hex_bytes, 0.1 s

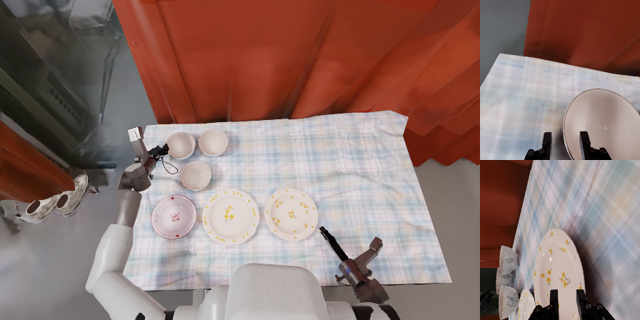R 317 1066 230, -36 38 85, 35 90 -26, 20. L -329 1039 578, 10 59 80, 96 -28 9, 31. Camera 1141, 0 90 45, 100 0 0

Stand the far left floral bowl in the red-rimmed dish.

800800800800800800B6D81C7FF82280080080089D
